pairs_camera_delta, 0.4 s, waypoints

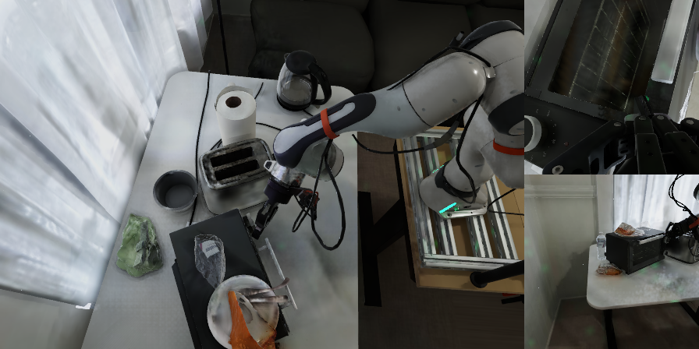R -15 166 937, -45 88 16, -27 4 -96, 0. Camera 1099, 1 -45 -89

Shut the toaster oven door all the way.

position x=-4 y=+4 z=+1 rotation rx=+1.9 ry=+1.5 rz=-0.5
